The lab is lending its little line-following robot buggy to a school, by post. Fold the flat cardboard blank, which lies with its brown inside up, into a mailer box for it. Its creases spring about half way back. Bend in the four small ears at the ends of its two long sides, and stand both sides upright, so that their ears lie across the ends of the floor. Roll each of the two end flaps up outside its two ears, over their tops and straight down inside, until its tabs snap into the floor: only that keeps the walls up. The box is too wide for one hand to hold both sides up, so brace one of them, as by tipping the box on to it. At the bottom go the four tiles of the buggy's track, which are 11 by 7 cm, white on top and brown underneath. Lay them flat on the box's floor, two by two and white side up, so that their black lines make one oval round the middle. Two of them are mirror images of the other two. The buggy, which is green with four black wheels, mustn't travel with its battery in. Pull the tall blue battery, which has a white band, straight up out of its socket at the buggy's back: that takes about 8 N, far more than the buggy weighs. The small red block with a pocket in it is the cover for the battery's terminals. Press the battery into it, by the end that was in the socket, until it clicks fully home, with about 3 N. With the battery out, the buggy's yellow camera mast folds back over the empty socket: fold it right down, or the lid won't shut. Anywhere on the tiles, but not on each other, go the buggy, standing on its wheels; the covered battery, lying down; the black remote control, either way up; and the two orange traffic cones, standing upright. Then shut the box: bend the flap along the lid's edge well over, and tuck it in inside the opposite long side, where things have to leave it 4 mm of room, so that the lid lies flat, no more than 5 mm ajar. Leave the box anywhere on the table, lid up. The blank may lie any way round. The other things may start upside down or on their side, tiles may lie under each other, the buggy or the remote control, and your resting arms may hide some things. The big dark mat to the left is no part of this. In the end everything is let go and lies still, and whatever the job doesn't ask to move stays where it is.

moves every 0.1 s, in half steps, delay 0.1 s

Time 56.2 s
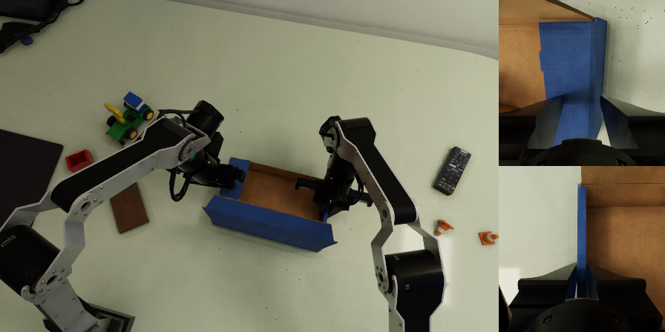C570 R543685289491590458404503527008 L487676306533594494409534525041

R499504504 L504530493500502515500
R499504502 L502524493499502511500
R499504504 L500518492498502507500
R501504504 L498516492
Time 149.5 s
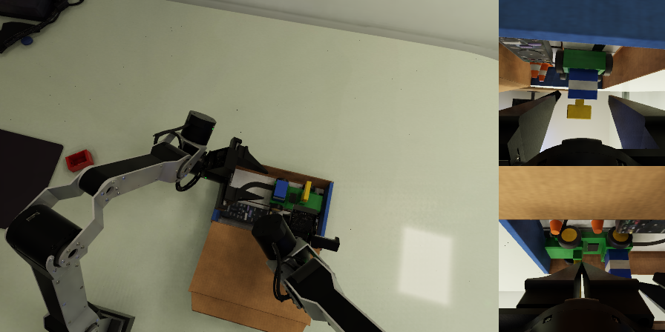C570 R527674291520571568404500528000 L510670305588543481519504598059

R487510514 L497502503503506495500
R488510511 L499502504503504495500
R490508511 L499502504503504495500
R490508511 L499502502503504495500
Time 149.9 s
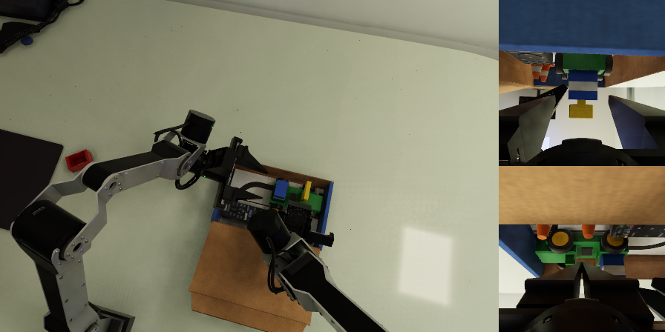C570 R526677294520571568404500528000 L509671305589540478523502597059

R488508511 L497500503503504495500
R492506508 L497500503
R495500503 L499500504
R496498501
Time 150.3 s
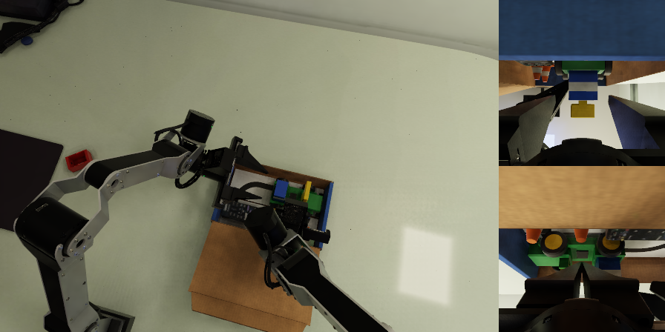C570 R524678295520571568404500528000 L509671305589538477525500597059

R496498501
R496498501
R496498501
hold
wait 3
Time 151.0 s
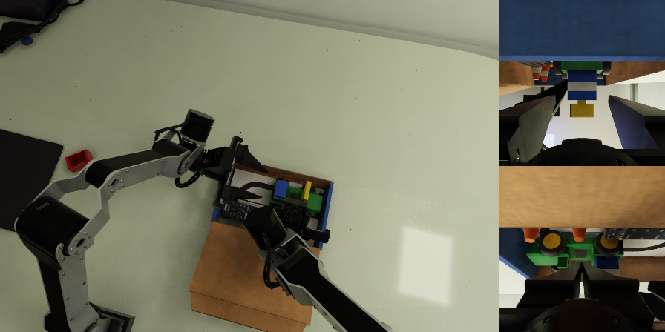C570 R524678295520570568404500527000 L509671305590538477525500597059

R504512509492486502500 L521508495
R510524516485474504500 L543518489
R518536512488486503500 L551522483
R513544501494498500500 L551524481
R506546484491498496500 L540518488
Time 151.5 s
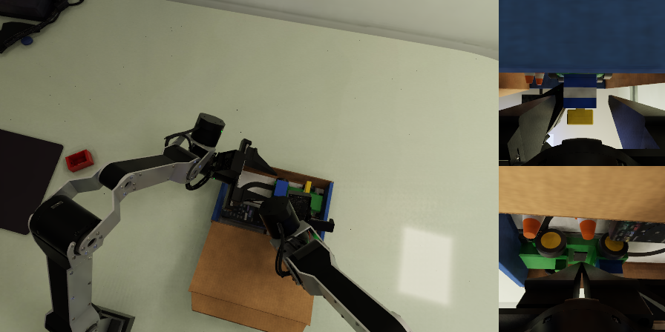C570 R525681298511574566402499517000 L515674304590537477525500597059

R509538477488498495500 L532514490
R511540470484498496500 L517508494
R513550464482498492500 L509504496
R513550464482498492500 L504502499500500502460
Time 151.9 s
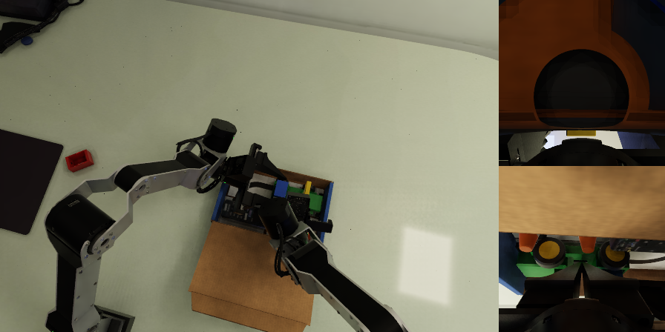C570 R525683299511574566402499517000 L520676302590537476525500597059

R514548465482498494500 L504500499500500502460
R514548465482498494500 L504500499500500500468
R514548465480498495500 L504500499500500500478
R514548465480496495500 L504500499500500500478
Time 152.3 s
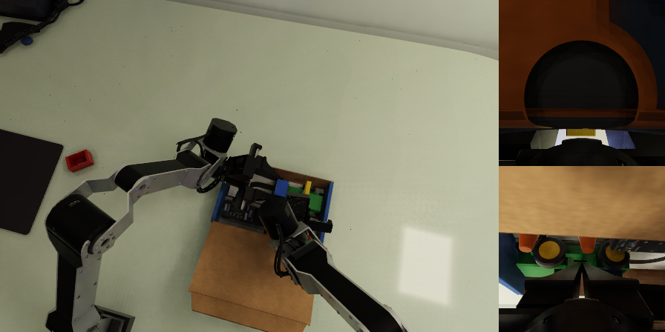C570 R525683299511574566402499517000 L520676303590538476525500597038

R511548464480496493500 L502500500500500500478
R511548464480496495500
R511548464482498494500
R511548464482498494500
R513548464482498494500
R514548465482496492500
R514548465480496493500
R514548465480498495500 L502492500
R513548464480498495500 L502484500
R511548464482498494500 L502474500
R511548464482496494500 L502468500
R514548465482498492500 L502458500
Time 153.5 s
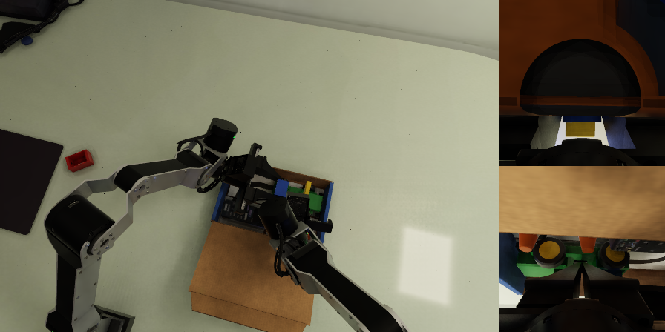C570 R525683299511574566401499517000 L520676303589539477525501597038

R514548465480498495500 L502452500
R514548465480498495500 L502450500503502495490
R513548464480498493500 L502450500504502493490
R511548464480496493500 L500460500503502495490
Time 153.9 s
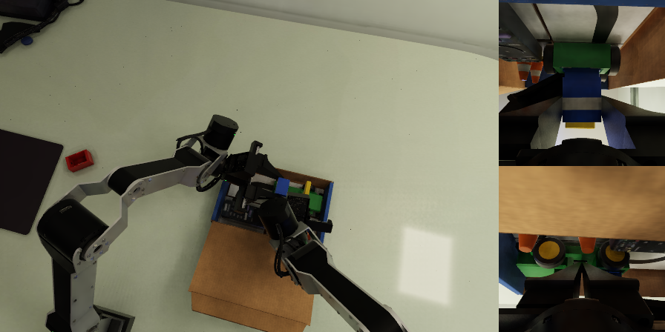C570 R525683299511574566401499517000 L520672302589540477524501597038

R513548464482496492500 L498464500
R514548465482498494500 L498464500
R514548465482498494500 L498468500
R514548465482498494500 L498476500
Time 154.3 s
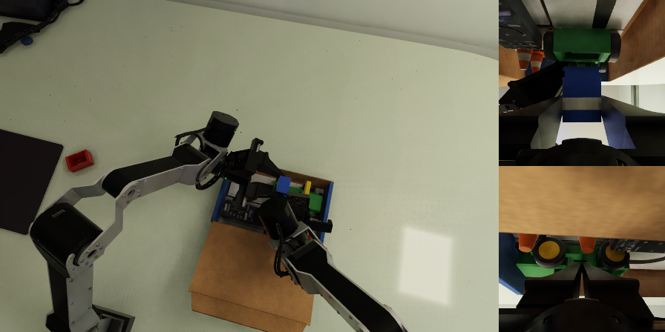C570 R525683299511574566401499517000 L521669302589540477525501597038

R514548465482498494500 L498482500
R514548465480498495500 L498482500
R514548465480498495500 L498482500
R513548464480498495500 L498484499
R511548464482496492500 L498486500
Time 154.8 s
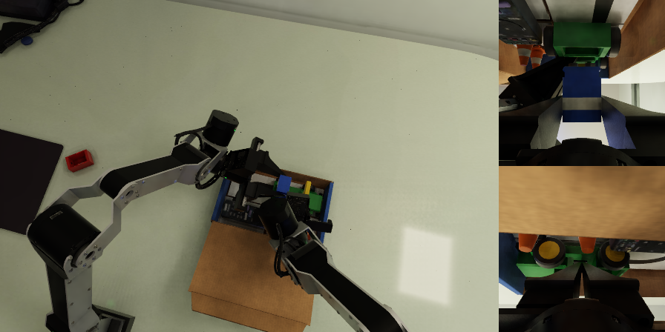C570 R525683299511574566401499517000 L521667302589539477525501597038

R513548464482496492500 L498492500
R514548465480498495500 L498496500
R514548465480498495500
R513548464480498495500
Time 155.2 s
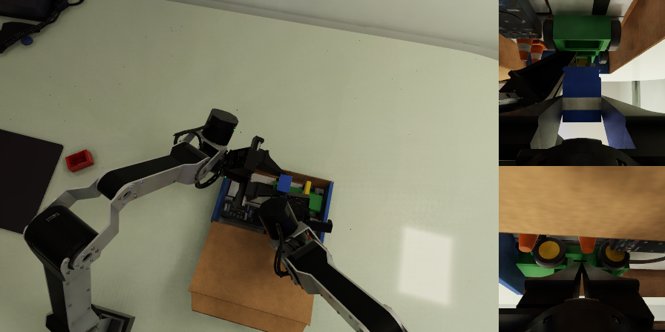C570 R525683299511574566401499517000 L521666302589538476525500597038

R511548464482498494500
R507528478489498497500 L475490506500496500490
R504510493496500499500 L448482513500494500490
R502488485500504498500 L427482523500478500490
R501466479504508499500 L422488524500464500490
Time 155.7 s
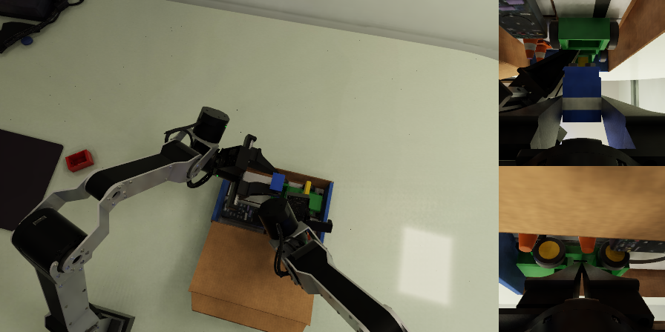C570 R525683298511574566402499518000 L515664303590538479523500597038

R497470482504504499500 L447496511502474500490
R512460481506506499500 L452500506500478500490
R529452468505512497500 L448502513500472500490
R526454466506510499500 L448502513500472500490
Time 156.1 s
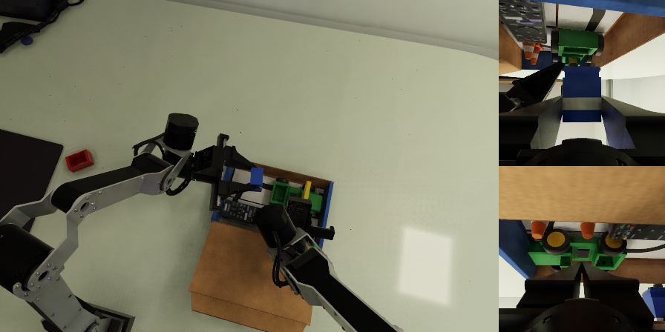C570 R526677295516572568403500523000 L505663306593538495505500600038

R534454489 L441502513500470502490
R551458506 L438502514500468502490
R552466509 L447500511500472500490
R515478525 L441502513500470500490
